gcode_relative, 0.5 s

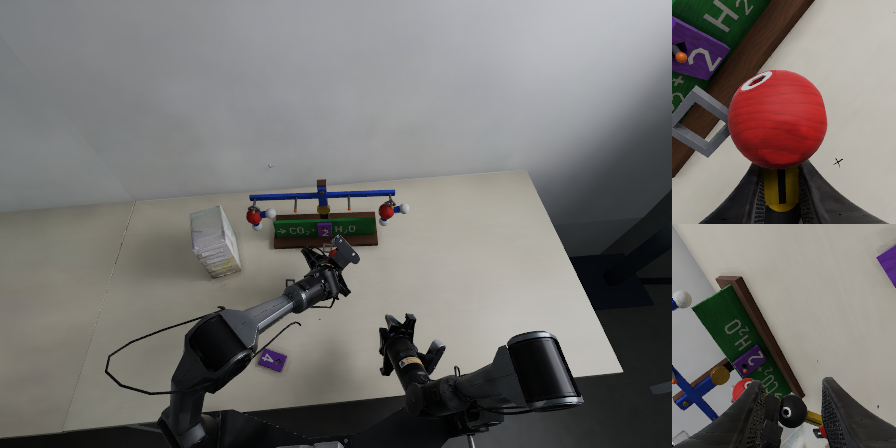R 188 -153 113, 85 14 -51, -52 40 -75, 33. L 369 -17 106, 59 -3 -81, -64 -62 -45, 19. Camera -87 -25 983, 56 -3 -83, -9 -100 -3

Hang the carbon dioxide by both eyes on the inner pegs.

T1 G91 G1 X0.0 Y0.0 Z0.0 A0.0 B0.0 C0.0 S33.2
T2 G91 G1 X29.5 Y-7.3 Z14.9 A15.6 B-10.4 C-9.2 S0.0
